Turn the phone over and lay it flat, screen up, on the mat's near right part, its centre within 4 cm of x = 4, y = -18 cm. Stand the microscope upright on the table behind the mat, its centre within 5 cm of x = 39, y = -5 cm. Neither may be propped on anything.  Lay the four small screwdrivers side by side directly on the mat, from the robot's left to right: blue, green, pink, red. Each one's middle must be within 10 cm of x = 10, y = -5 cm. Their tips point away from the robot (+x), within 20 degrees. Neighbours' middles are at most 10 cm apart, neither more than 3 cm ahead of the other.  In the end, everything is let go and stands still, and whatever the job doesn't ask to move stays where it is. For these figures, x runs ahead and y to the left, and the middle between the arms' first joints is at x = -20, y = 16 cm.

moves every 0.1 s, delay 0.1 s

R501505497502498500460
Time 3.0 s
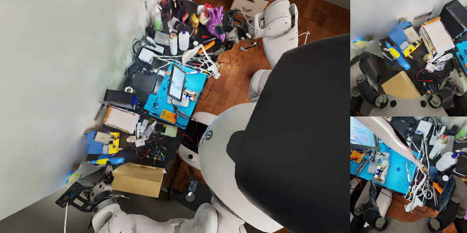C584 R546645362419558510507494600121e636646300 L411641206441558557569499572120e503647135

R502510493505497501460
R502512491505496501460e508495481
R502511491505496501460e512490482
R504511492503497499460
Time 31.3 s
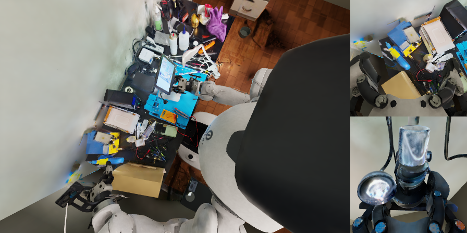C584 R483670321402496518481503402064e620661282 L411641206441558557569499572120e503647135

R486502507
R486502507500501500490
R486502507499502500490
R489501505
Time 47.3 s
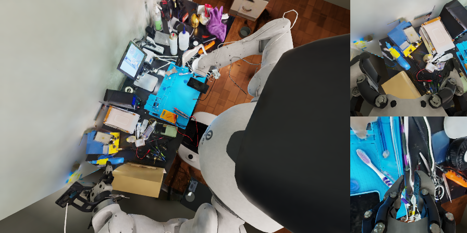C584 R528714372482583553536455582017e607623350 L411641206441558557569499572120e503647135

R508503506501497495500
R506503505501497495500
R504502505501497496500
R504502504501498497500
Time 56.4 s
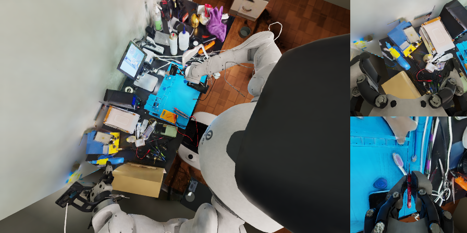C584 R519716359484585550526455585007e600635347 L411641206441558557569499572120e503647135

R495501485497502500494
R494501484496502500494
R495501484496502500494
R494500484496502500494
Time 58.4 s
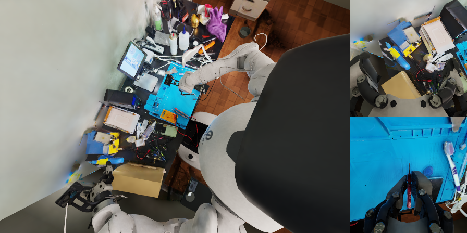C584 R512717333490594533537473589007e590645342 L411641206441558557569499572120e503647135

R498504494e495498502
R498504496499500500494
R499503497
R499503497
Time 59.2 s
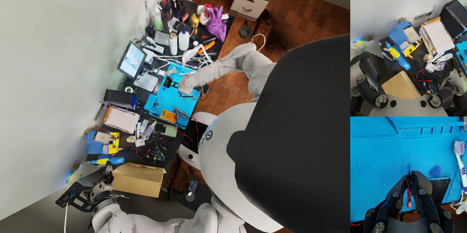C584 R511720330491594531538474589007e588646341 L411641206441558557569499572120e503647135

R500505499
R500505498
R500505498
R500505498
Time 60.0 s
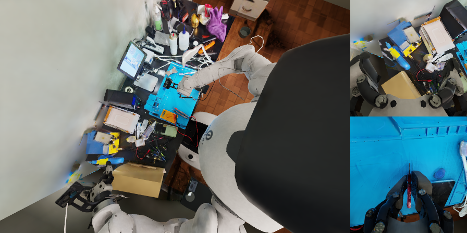C584 R511723329491594531538474589007e587647340 L411641206441558557569499572120e503647135

R500505498
R500503499
hold
hold
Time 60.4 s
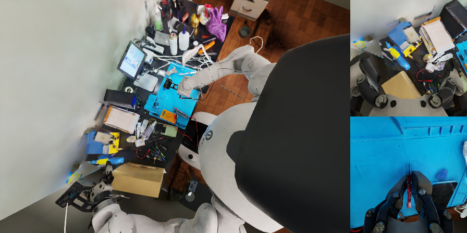C584 R510724329491594531538474589007e587648339 L411641206441558557569499572120e503647135

hold
R500501500499500500514
R500501500499500500511
R500500500500501500508
hold
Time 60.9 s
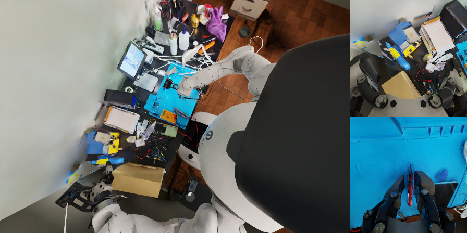C584 R510724329491595531538475589016e587648339 L411641206441558557569499572120e503647135

hold
hold
R502493499
R504485498
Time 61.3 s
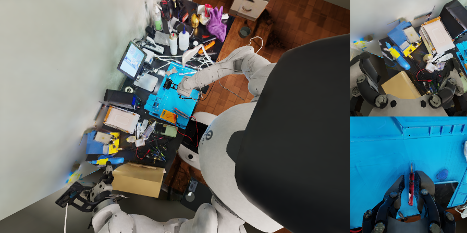C584 R511724328491595531539475589017e587648340 L411641206441558557569499572120e503647135

R505483499500499502500
R506486500500499503500
R513485504500499507500
R517482507500498510500
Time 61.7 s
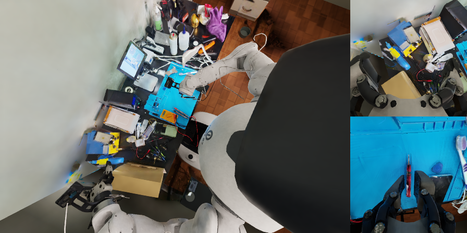C584 R513718328487594531539476589017e592643342 L411641206441558557569499572120e503647135

R527478511499497514500
R531474512499496517500
R537473514500496516500e554421512
R538474512500496515500e493364534
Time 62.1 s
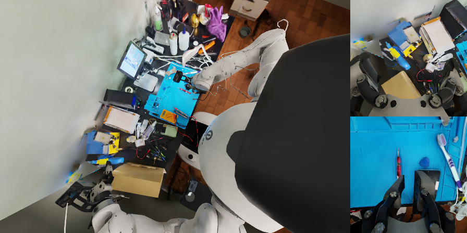C584 R520708333465589528540487591017e609627347 L411641206441558557569499572120e503647135

R536475510499496515500e461356531
R535471512500496517500e450362520
R531476514501499513500e458396509
R527482518502503507500e470430502
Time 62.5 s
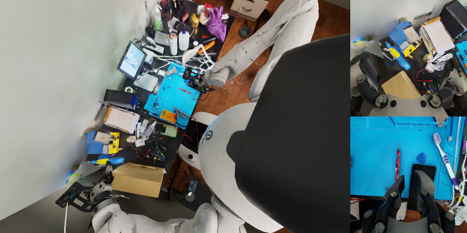C584 R527702333449583522534496594017e609597353 L411641206441558557569499572120e503647135

R517489516503503502500e484464498
R506497505
hold
hold
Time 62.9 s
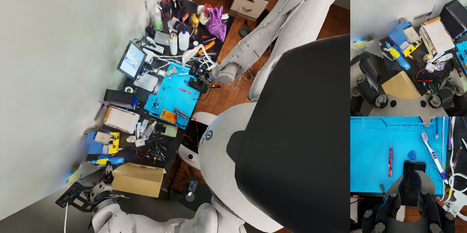C584 R532699338447581525537496593017e602582353 L411641206441558557569499572120e503646135

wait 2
L504501505496500496460
L509503510492500492460
L512502515489501489460e465463487
L513502517488502487460e459454487
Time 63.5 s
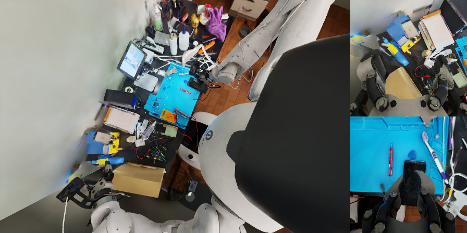C584 R533699338446581525536496593017e602582353 L414643209447566552569498573083e497642135

L512503515485501487460
L513503517486501487460
L513501517487501488474e461434500
L511502514485500488487e465430505
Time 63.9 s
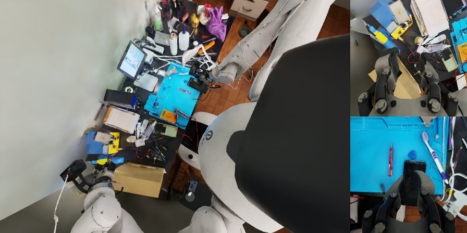C584 R532699338446581525536496593017e602582353 L421645216463584540570496572030e481623133

L511503514485499488500
L514503516485497486500e470437526
L517505517486494486500e474440532
L519507518486491487500e477445537
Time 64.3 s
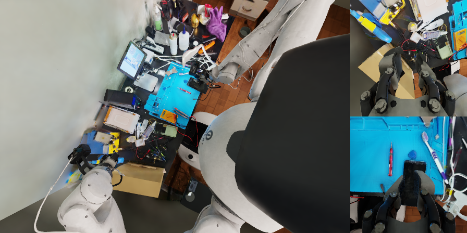C584 R532699338446581525536496593017e602582353 L428648222481595524568495573022e470601138

L520510517488487490500e482462536
L519512516491486493500
L522517514495484495500
L522519513498482497500
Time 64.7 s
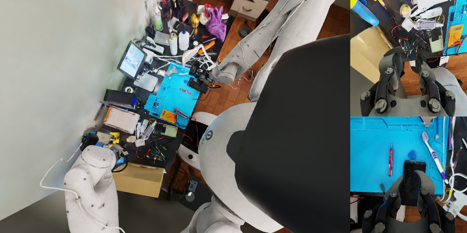C584 R532699338446581525536496593017e602582353 L438652228492599509551497586022e463588151

L524524510499482499500e507433522
L525528509499483499500e514409533
L510519499497484502500e516414529
L507526491496477504500e517427532
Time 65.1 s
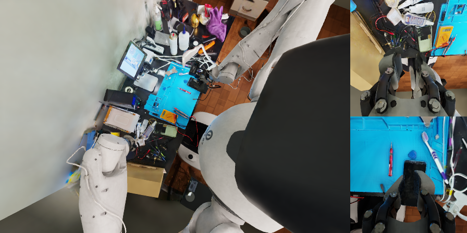C584 R532699338446581525536496593017e602582353 L449659236497600509540493591022e462579158

L507532488496474505500e514447531
L508532488496476505500e509467527
L511536488496479504500e502488522
L515538491497483504500e496503519
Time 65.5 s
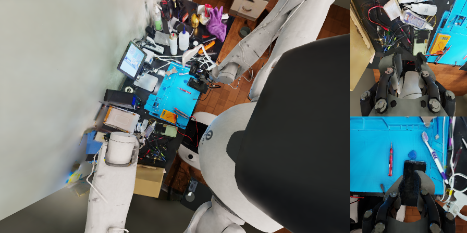C584 R532699338446581525536496593017e602582353 L454669236492599507516495599022e464565166

L519537496498487502500
L514522499499494500500
L514522499500494500500
L515528501501490501500e500498526
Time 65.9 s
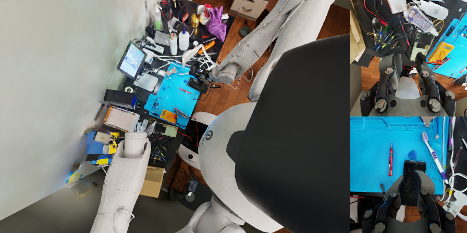C584 R532699338446581525536496593017e602582353 L459680235488599503499496600022e463568173

L521535499500489500500e500500533
L510521497498494502500
L512522497499493501500
L515528500500490501500
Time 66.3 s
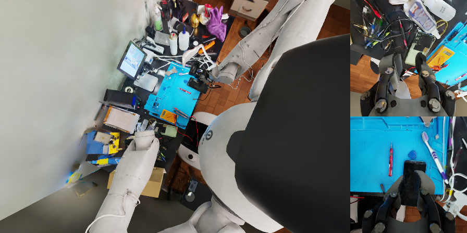C584 R532699338446581525536496593017e602582353 L465691236486599503486495599022e462569182

L521535498500489500500
L513523499500494500500
L512523497499495500500
L511527499500494501500
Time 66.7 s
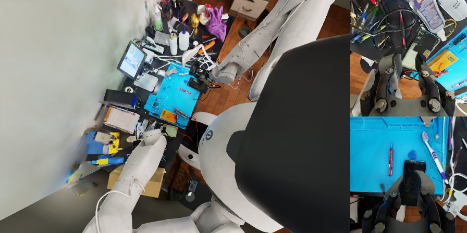C584 R532699338446581525536496593017e602582353 L471701236485599502474494596022e460576188

L516530497500494500500
L512524496500495500500
L509519496
L506516496
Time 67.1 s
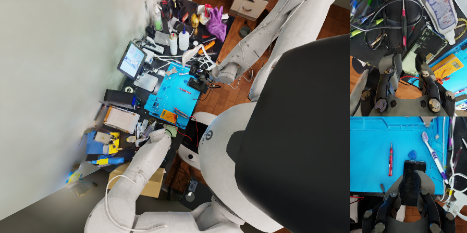C584 R532699338446581525536496593017e602582353 L475711236484599501467493594022e459584192

L504514497
L503512497
L503509498
L502508498
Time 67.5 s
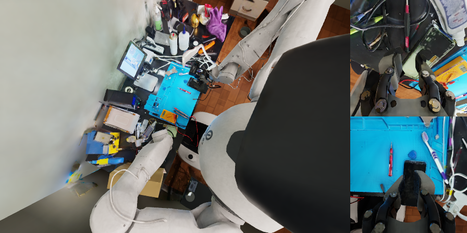C584 R532699338446581525536496593017e602582353 L477716235484599501467494594022e459588193

L502507499
L502507498
L502506498
L501506498
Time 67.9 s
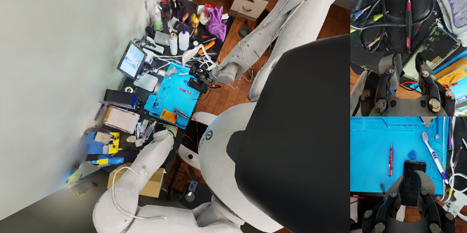C584 R532699338446581525536496593017e602582353 L478718235484599501467494594022e459590194

L500503499e499506497
Le499505497
hold
hold
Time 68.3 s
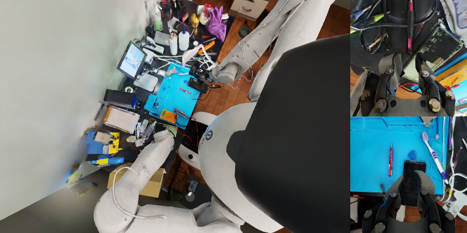C584 R532699338446581525536496593017e602582353 L479719234484599501467494594022e459592194

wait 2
L498503501
L497505501
L498506501
L498506500
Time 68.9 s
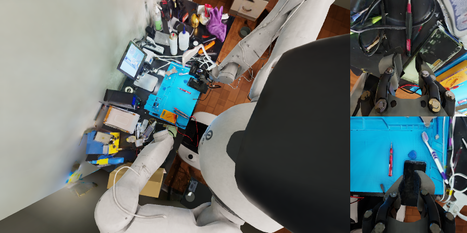C584 R532699338446581525536496593017e602582353 L478720235484599501467493594022e459593194

L498506500
L499505499
L499505499
L499506499
